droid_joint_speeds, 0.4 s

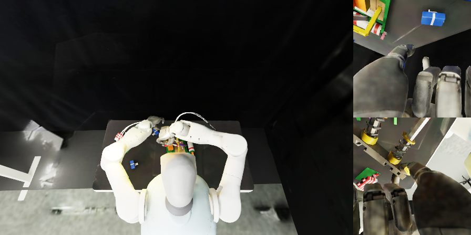R joints 112 -19 -20 90 -94 19 19, 404 86 257, -10 6 -99, -46 -89 -1, 7, tips -32 -89 196, -31 -105 199, -18 -76 102, 2 -77 94, 20 -85 82. L joints 93 -34 -25 66 -75 -3 -2, 613 108 147, 10 -38 -92, 99 -3 12, 27, tips -46 82 195, -45 116 196, -20 77 100, 0 79 94, 18 86 83. Camera -91 25 1366, 54 -2 -84, -2 -100 1

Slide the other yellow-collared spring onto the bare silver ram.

[0.03, 0.46, -0.27, -0.07, -0.77, -0.40, 0.08, 1.00, 0.000, 0.000, 0.000, 0.000, 0.000, 0.000, 0.000, 0.000, 0.000, 0.000, 0.000, 0.000, 0.000, 0.000, 0.000, 0.00, 0.00, 0.00, 0.00, 0.00, 0.00, 0.00, 0.69, 0.000, 0.000, 0.000, 0.000, 0.000, 0.000, 0.000, 0.000, 0.000, 0.000, 0.000, 0.000, 0.000, 0.000, 0.000]
